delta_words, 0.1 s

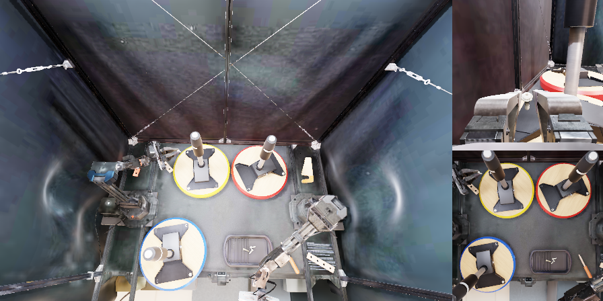R 126 994 -242, -18 41 -89, 98 1 -19, 19. L -248 1072 509, 93 1 36, 36 1 -93, 10. Camera 1240, 2 90 43, 100 -2 0

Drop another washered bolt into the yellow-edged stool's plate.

R right 0 close 1 L left 2 up 5 away 2 tipaway 1 cw 1 close 10
